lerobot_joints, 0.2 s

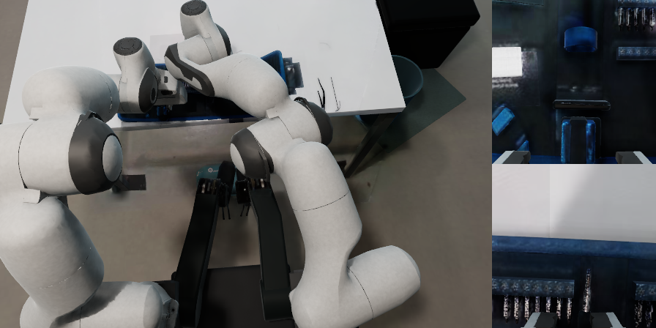R joints 19 64 5 -55 -5 121 69, 728 50 20, 1 2 -100, -1 -100 -2, 21. L joints -3 26 -2 -119 1 145 41, 586 198 49, 0 0 -100, -3 -100 0, 55. Camera 2 -49 983, 37 -2 -93, -8 -100 -1
{"right_j1.pos": 19.4, "right_j2.pos": 64.2, "right_j3.pos": 5.5, "right_j4.pos": -55.3, "right_j5.pos": -4.6, "right_j6.pos": 120.7, "right_j7.pos": 69.2, "right_grip.pos": 27, "left_j1.pos": -3.1, "left_j2.pos": 26.4, "left_j3.pos": -1.8, "left_j4.pos": -118.9, "left_j5.pos": 1.2, "left_j6.pos": 145.3, "left_j7.pos": 41.1, "left_grip.pos": 70}

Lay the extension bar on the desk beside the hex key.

{"right_j1.pos": 19.9, "right_j2.pos": 64.2, "right_j3.pos": 4.3, "right_j4.pos": -54.2, "right_j5.pos": -5.9, "right_j6.pos": 120.7, "right_j7.pos": 71.5, "right_grip.pos": 27, "left_j1.pos": -3.2, "left_j2.pos": 26.2, "left_j3.pos": -1.8, "left_j4.pos": -119.0, "left_j5.pos": 1.2, "left_j6.pos": 145.3, "left_j7.pos": 41.1, "left_grip.pos": 70}
